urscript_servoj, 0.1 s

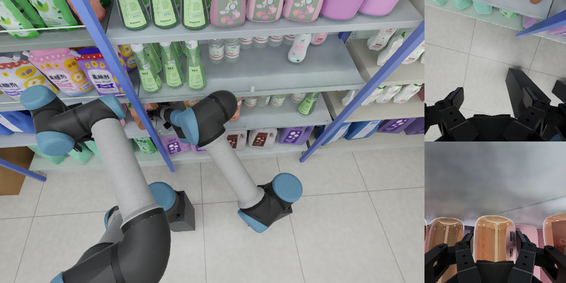R joints -145 -35 96 -212 -82 176, 555 351 30, 62 62 -48, -70 72 1, 55. L joints -155 -120 117 -86 -89 11, 189 490 301, -2 0 -100, 25 -97 -1, 85. Camera -199 38 1029, 45 -1 -89, -7 -100 -2
servoj([-2.5242, -0.6049, 1.6694, -3.7044, -1.4284, 3.0799]) # right
rq_move(89) # right
servoj([-2.7039, -2.0973, 2.0484, -1.5047, -1.5606, 0.1894]) # left
rq_move(0) # left

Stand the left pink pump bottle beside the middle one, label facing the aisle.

servoj([-2.5335, -0.6245, 1.7106, -3.7265, -1.4229, 3.0770]) # right
rq_move(209) # right
